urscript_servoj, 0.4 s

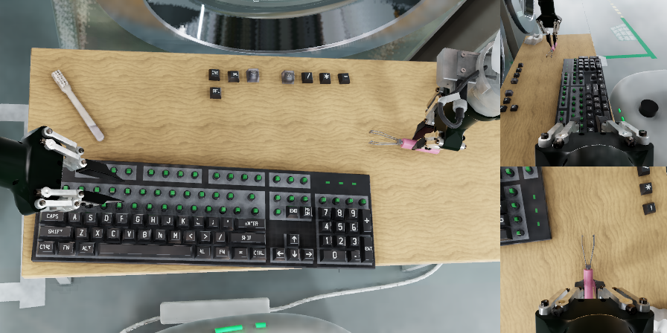R joints 80 71 -143 104 82 -19 -35, 434 -249 409, 0 1 -100, 98 -19 0, 13. L joints 115 5 -77 -107 -53 3 71, 343 197 517, -6 -79 -61, -100 7 0, 23. Camera 149 196 1235, 29 -21 -94, -8 -98 19
servoj([1.3965, 1.2474, -2.4896, 1.8162, 1.4322, -0.3282, -0.6108]) # right
rq_move(220) # right
servoj([2.0054, 0.0871, -1.3386, -1.8645, -0.9324, 0.0591, 1.2350]) # left
rq_move(194) # left

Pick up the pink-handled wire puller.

servoj([1.3654, 1.2290, -2.4701, 1.8144, 1.5990, -0.4632, -0.5223]) # right
rq_move(255) # right
